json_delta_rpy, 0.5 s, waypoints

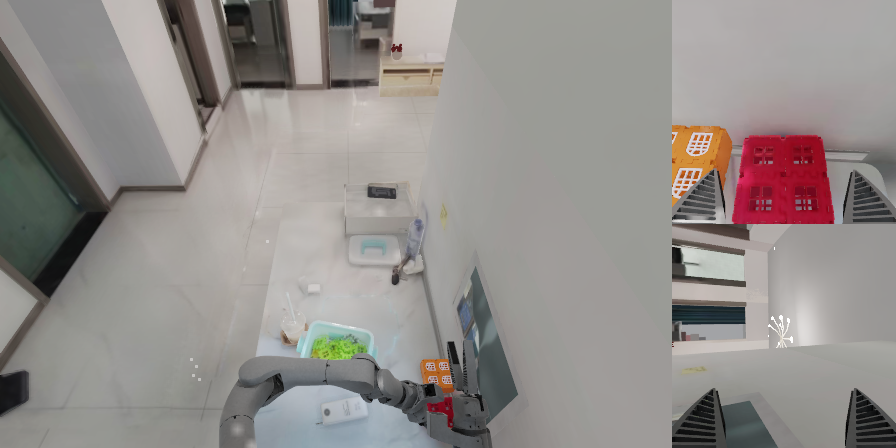R 320 -255 467, 91 -2 41, -41 1 91, 119. L 276 -272 86, 0 -64 -77, -100 0 0, 119. Camera -51 38 1292, 70 0 -72, -3 -100 -2

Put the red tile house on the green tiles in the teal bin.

{"right": {"position": {"x": 0.0, "y": 0.2, "z": 0.0}}, "left": {"position": {"x": 2.5, "y": -30.9, "z": -39.9}, "rotation": {"roll": -0.2, "pitch": 0.1, "yaw": 0.5}, "grip": 1.00}}
